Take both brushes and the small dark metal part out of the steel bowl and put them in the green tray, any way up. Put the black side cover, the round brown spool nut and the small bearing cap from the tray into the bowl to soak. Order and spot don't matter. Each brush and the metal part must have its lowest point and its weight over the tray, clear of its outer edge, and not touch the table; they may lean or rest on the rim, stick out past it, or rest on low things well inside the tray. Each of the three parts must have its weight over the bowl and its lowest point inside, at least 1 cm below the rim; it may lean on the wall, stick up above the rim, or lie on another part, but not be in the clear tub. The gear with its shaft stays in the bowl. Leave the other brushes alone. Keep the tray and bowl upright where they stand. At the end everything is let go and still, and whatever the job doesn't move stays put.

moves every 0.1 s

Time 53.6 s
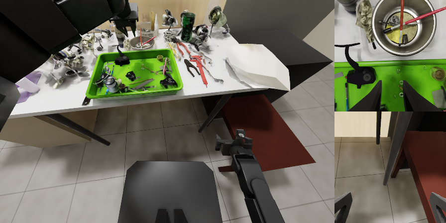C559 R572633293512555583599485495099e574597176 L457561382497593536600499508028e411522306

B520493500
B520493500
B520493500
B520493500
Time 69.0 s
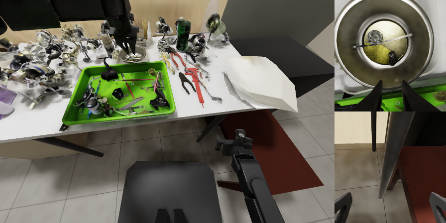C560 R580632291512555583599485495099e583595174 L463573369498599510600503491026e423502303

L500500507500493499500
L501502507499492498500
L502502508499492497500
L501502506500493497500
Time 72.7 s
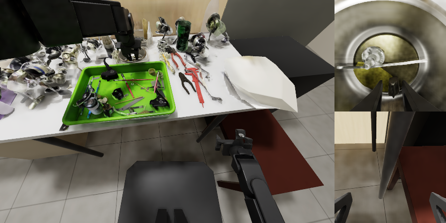C560 R580632291512555583599485495099e583595174 L463588373500600509600500506026e428510307

L500503499
hold
hold
L500500500500500500495
L500500500500500500495
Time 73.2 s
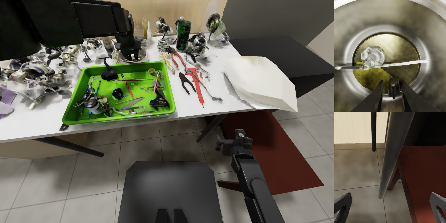C560 R580632291512555583599485495099e583595174 L463588373500600509600500506023e428511307

L500500500500500500490
L500500500500500500490
L500500500500500500491
L500500500500500500493
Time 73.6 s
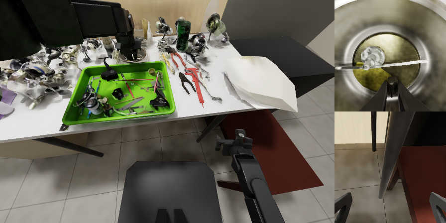C560 R580632291512555583599485495099e583595174 L463588373500600509600500506014e428511307

L500500500500500500495
L500500500500500500495
L500500500500500500505
hold
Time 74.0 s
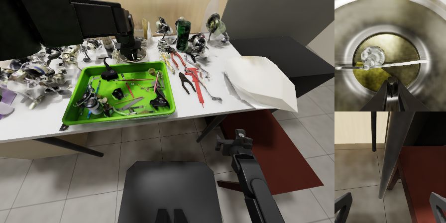C560 R580632291512555583599485495099e583595174 L463588373500600509600500506014e428511307

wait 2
L500494500
L500489500
L500473502
L499459503
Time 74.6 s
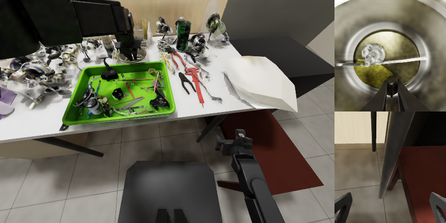C560 R580632291512555583599485495099e583595174 L463585372500600506600500506014e428509306

L494447501503502500500
L492448492503504500500
L484466478500508500500
L479481470499511501500
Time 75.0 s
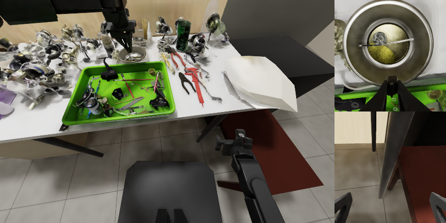C560 R580632291512555583599485495099e583595174 L460570368501600508600499498014e422499302

L479489466498511501500
L482491464498512501500
L483491465500512501500
L482494463499511501500
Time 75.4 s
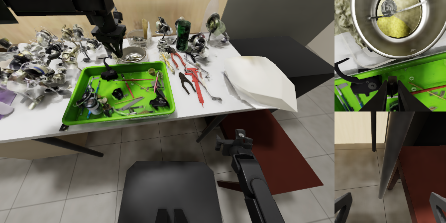C560 R580632291512555583599485495099e583595174 L453569355501600506598500483014e410496294

L487495473499508500500
L488495474499508500500
L484494470499510501500
L480494464499510501500
